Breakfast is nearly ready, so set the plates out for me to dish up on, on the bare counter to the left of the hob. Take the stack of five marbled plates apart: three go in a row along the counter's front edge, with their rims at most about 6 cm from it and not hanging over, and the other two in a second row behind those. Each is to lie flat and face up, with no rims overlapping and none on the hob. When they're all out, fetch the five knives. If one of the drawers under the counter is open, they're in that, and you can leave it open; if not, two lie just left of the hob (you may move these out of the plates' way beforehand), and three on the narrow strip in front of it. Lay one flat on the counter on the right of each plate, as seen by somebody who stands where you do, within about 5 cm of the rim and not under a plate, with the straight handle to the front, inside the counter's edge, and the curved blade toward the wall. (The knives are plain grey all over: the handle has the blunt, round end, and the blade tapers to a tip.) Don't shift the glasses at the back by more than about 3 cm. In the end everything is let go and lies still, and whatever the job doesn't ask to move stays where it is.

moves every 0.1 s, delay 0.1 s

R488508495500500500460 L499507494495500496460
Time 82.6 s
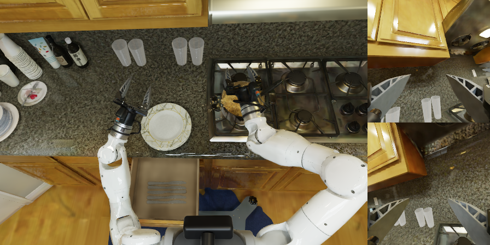C562 R535699415478482596594523526084e591666296 L440700405542453578590512458084e420768270

R476516491500500500460 L499514489490501492460
R475517491499499499460 L499513489492501493464
R475517491496498497460e499508507 L498512489492501492483
R473518490494498496463e504509505 L498516487489501490494
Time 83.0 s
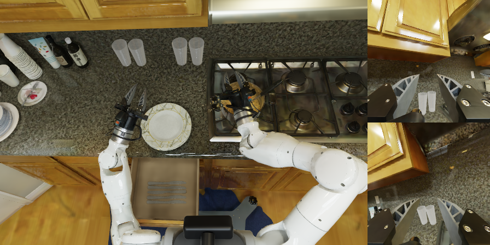C562 R526705412477485596594521526021e587665299 L440705401538459583590496456036e422770265

R478516491494498498480 L499514488491501493500
R476516491491497495500 L498515486491501492500
R473520490486496492500 L497519484487501488500
R469516489486495491500e500494495 L498522482485501487500
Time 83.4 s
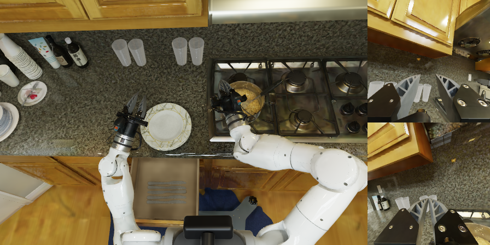C562 R517714408473502596595518526000e587666299 L439713396535469588587475457036e426772257

R469515489486495491500e498495497 L498520481486501488500
R473518490486496492500 L497521481486501488500
R474518491486495491500 L496521481486501488500
R476522493487496492500 L496518483488500489500
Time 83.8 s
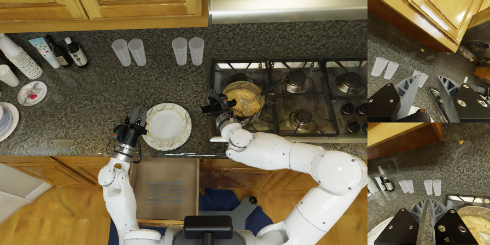C562 R506724404469528591595511529000e585663299 L439722388532482593579451463036e432775250

R477522495490497493500 L497516485489500490500
R480524495491497494500 L498513488491500492500
R484527496491497494500 L497512489492500493500e497498488
R485530497490497494500 L498514488491501492500e492497485
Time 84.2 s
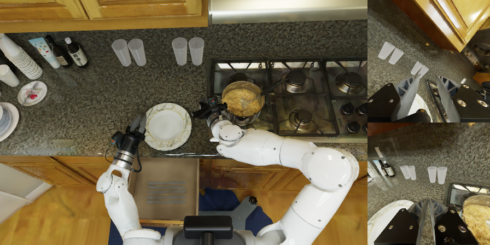C562 R498733402469543585595506532000e579662302 L438728383531491595571436470036e437776246

R484533497490497494500 L498517488490501492500
R484532497490497494500 L498515488490501492500
R484533497490497494500 L497514488490500492500e494497489
R484533498490497494500 L496512489491500492500e486495485
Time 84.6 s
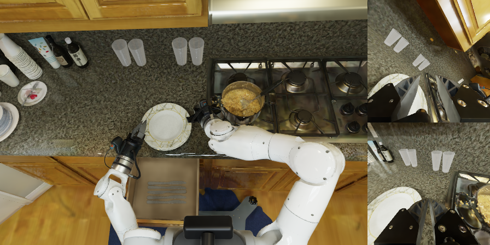C562 R492747400470558576594503535000e572664306 L438734378532501595561424480036e437775242

R490520498494498497500 L498511493494501497500
R491519499494498497500 L498512492493501495500
R488528498492497495500 L499516487489501491500e485492483
R488526497493498495500 L497514489491500493500e477488478
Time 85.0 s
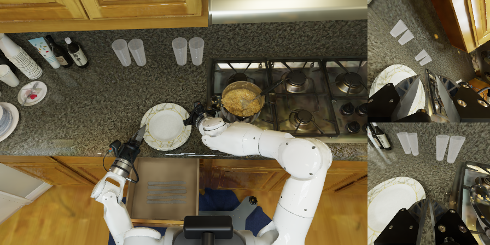C562 R488758399472568567592501538000e567666310 L437739374535508593552415488036e433773238

R494512499497499498500 L498519487489500493500
R498502501 L498523483486501489500
L497523482485501488500e473480476
L495524482485501489500e469476475
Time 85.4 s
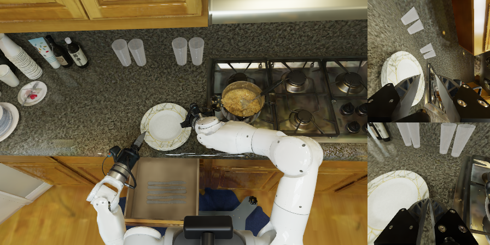C562 R486761398472570565592500539000e563668312 L437746368538519590538408503036e425769230

L497519488491501495500
L496515491492500495500
L498514490491501492500e486487489
L496515490491500493500e485486489
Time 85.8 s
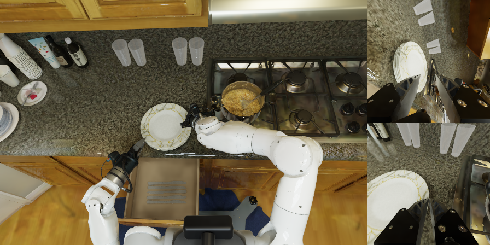C562 R486761398472570565592500539000e563668312 L437753363543527586528405515036e418763225

L497511493494500496500
L498509494495500497500
L498508494495500497500
L498508495496500497500
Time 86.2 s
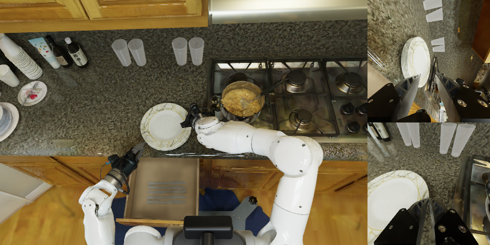C562 R486761399472570565592500539000e563668312 L436757360545531584523405523036e415759222

L499507495496500497500
L499507495496501497500
L498507495496501497500
L498506496496500497500
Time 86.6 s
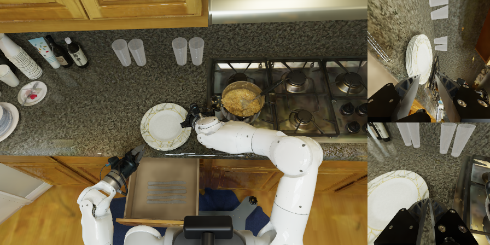C562 R486761399472570565592500539000e563668312 L436759358547533582519406527036e413758221

L499504498
L499502500
hold
hold
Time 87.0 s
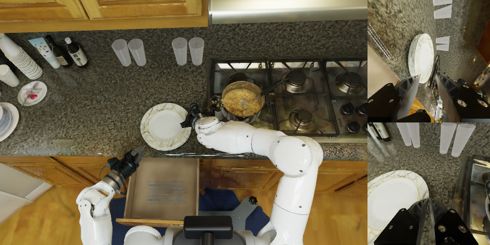C562 R486761399472570565592500539000e562669313 L436760358547534581517406530036e413757221

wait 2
R494513502 L501509505
R489523503 L502517510
R490524500 L503514509
R495517500 L503513508
R499514500 L503513508
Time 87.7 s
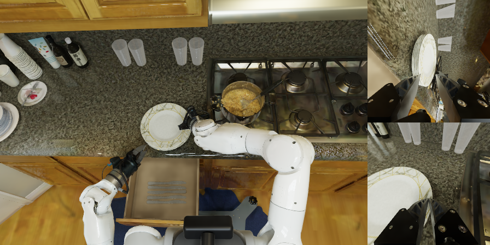C562 R483769400472570566592500539000e559673315 L436766361547535581517406530036e414759223

R499513500 L503512507
R499511500 L503509506
R499506500 L502505504
R500505499 L501501502e495496499
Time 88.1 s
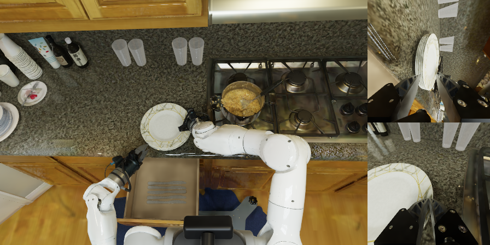C562 R483773400472571565592500539000e558675317 L437770363547535581517406530036e414760225

R499506500 Le494495498
R499507499
R500507499
R500508499
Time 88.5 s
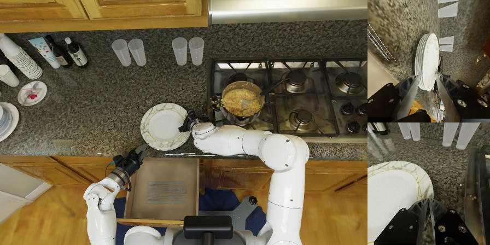C562 R483775400472570566592500539000e558676317 L437770364547534581517406530036e413760225

R500509498
R500506498
R501505497
R501504497
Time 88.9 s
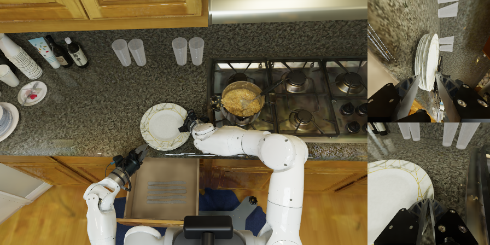C562 R482776400472570566592500539000e558677318 L437770364547534581517406530036e413760225

R501504497
R501504497
R501504497
R501504497
R500504498
R500503498
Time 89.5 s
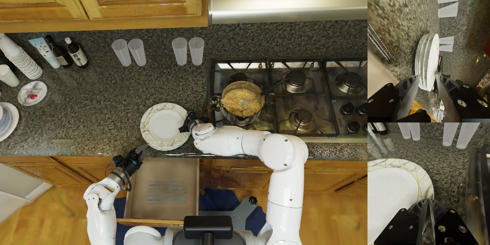C562 R483776400472570566592500539000e558677318 L437770364547534581517406530036e413760225

R500502498
R500502499
hold
L504496504
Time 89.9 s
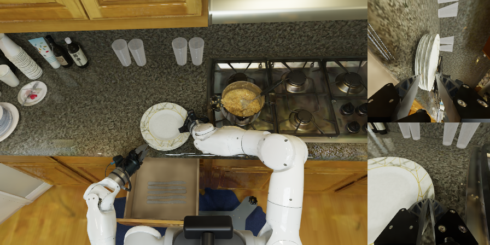C562 R483777400472570566592500539000e557677318 L437770364547534581517406530036e413760225

L508492508
L511491510
L510494511
L509497511
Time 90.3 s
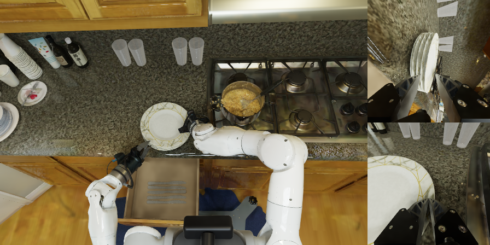C562 R483777400472570566592500539000e557677318 L440768367547534581517406530036e412760228

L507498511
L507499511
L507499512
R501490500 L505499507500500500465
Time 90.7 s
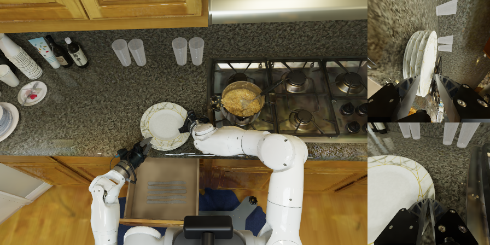C562 R483777400472570566592500539000e558676317 L443768372547534581517406530035e411761232

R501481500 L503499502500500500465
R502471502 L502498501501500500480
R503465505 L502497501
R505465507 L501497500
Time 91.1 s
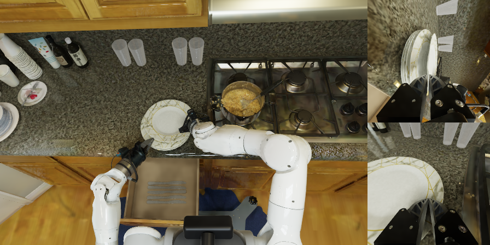C562 R484771398473572563592500539000e559673315 L443768373547534582517406530000e411761233

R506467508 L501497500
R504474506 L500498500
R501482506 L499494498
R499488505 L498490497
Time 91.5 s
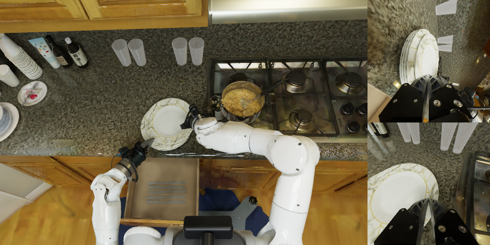C562 R486764398473572564592500539000e562670313 L443767372547534581517406529000e411761233

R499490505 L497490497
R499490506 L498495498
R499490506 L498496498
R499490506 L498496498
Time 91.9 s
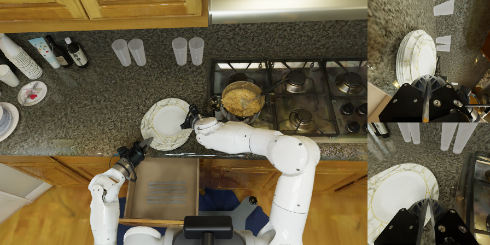C562 R486764398473572564592500539000e562669313 L443763371547534582517406529000e410761233

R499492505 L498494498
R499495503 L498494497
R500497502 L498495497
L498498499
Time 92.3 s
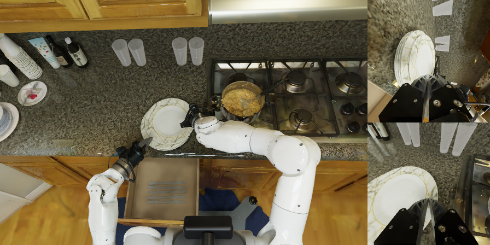C562 R486762399472571565592500539000e562669313 L442761370547534582517406529000e409760232

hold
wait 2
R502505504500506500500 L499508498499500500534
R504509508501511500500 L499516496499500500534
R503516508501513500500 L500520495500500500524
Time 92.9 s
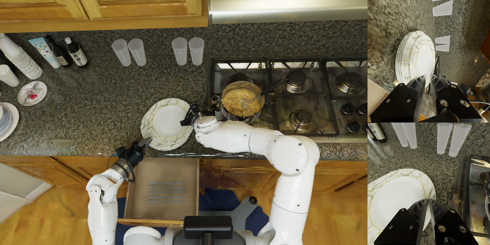C562 R487763402478570568595500531000e560670314 L442763370547534582517406529028e410760231

R503517508502514500500 L501520494500500500506
R501512504501508500500 L500513496
R498512500500503500500 L500505498
R500512501
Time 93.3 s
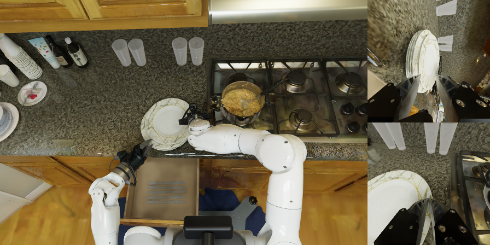C562 R488767405486567573598500518000e555674316 L442768369547534582517406529034e412761229

R501515499
R501509499e502509504
R500508498e502509504
R500509498
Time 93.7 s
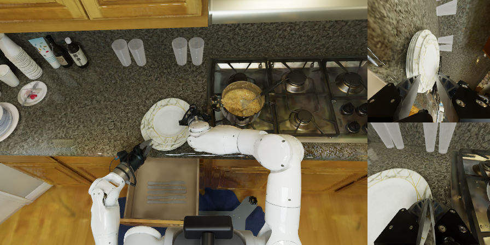C562 R488770405487568572598500518000e555677318 L442768368547534582517406529034e412761229

R501508499
R501508499
R500510499
R500509498
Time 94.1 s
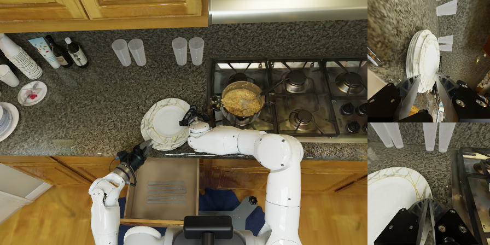C562 R488772405487567573598500518000e555678318 L442768368547534582517406529034e412761229

R500508497
R500506497
R500506497
R500505497
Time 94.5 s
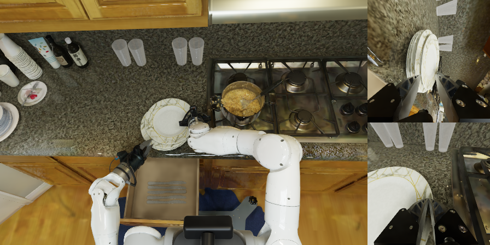C562 R488773405487567573598500517000e555679318 L442768368547534582517406529034e412761229

R500505497
R500504497
R500503498
R500502499
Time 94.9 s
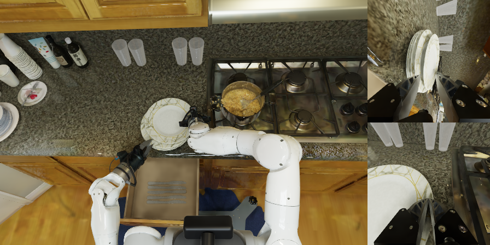C562 R488773405487568572598500518000e554679319 L442768368547534582517406529034e412761229

hold
hold
hold
hold
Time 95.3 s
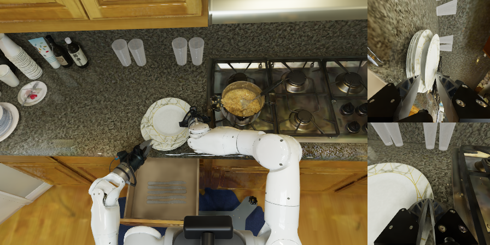C562 R488774405487568572598500518000e554679319 L442768368547534582517406529034e412761230

L504502506
L509503512
L510502514
L508500513
L507500512
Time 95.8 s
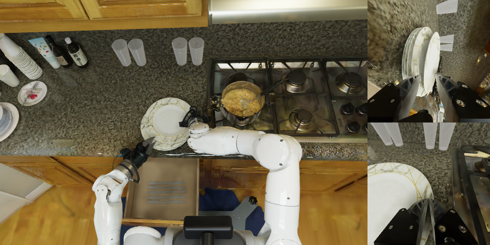C562 R488774405487568572598500518000e554679319 L445769373547534582517406529034e412763233

L507500512
L507501512
L507501512
R499487498 L504499507500500500467
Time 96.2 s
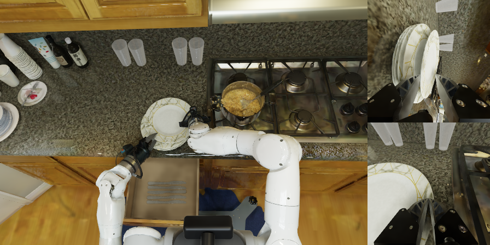C562 R488774405487568572598500518000e555678318 L448769378547534582517406529034e412764237

R499474496 L501498503500500500467
R497469496500494500500 L500497501500500500481
R496473495499487500500 L500495501
R497478493499486500500 L500494501
